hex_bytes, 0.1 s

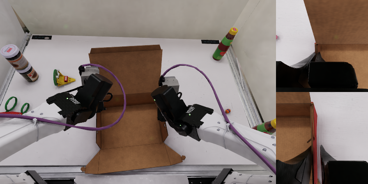R 123 625 286, -6 73 68, 100 0 10, 13. L -140 600 304, -8 72 69, 99 0 11, 5. Camera 702, 3 86 51, 100 -4 0

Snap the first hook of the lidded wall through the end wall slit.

80F80280E800800800DAF800800800800800800FFF
